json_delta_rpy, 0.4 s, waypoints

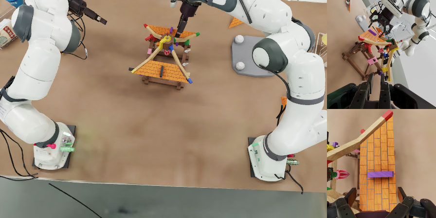R 541 -53 186, -32 30 -90, 92 -11 -37, 85. L 542 318 239, -38 -90 -22, -49 0 87, 18. Camera -262 -6 1205, 35 0 -94, 5 -100 2

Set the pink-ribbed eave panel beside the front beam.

{"right": {"position": {"x": 13.3, "y": -12.5, "z": 37.5}, "rotation": {"roll": 0.0, "pitch": 0.0, "yaw": 0.1}}, "left": {"position": {"x": 0.0, "y": 0.1, "z": -0.1}, "rotation": {"roll": 0.0, "pitch": -0.1, "yaw": 0.0}}}
